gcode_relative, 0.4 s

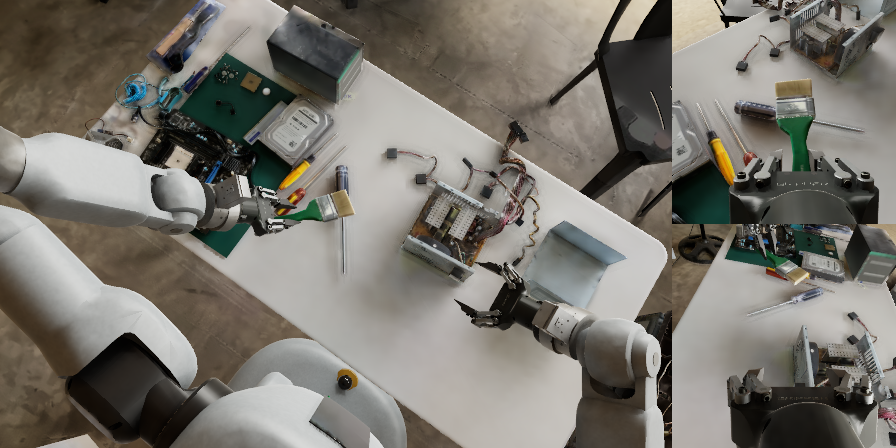R 402 -66 159, 8 69 -72, 98 8 18, 76. L 333 284 99, 47 -40 -79, -65 -76 0, 31. Camera 139 45 1148, 21 15 -97, 58 -81 0

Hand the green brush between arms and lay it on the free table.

T1 G91 G1 X-26.5 Y50.6 Z-6.9 A-5.9 B2.7 C14.0 S75.3
T2 G91 G1 X-19.1 Y-54.3 Z-1.3 A0.2 B-0.3 C-4.5 S0.0
